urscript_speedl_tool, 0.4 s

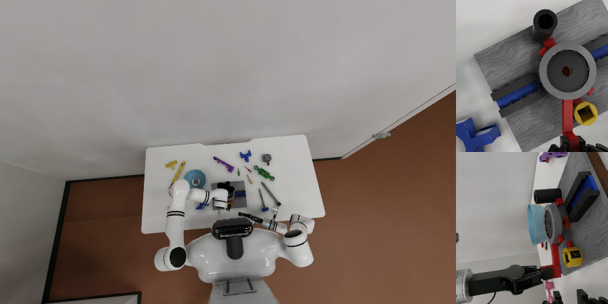R 67 1304 89, -94 14 32, 11 99 -10, 23. L -41 1300 131, 0 100 -1, 93 0 -37, 12. Camera 1396, -1 93 36, 100 1 0

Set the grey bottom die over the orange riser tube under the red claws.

speedl(in_tool([0.000, 0.000, 0.000, 0.00, 0.00, 0.00]), a=5) # right
rq_move(153) # right
speedl(in_tool([-0.001, -0.001, 0.011, 0.00, 0.00, 0.00]), a=5) # left
rq_move(255) # left
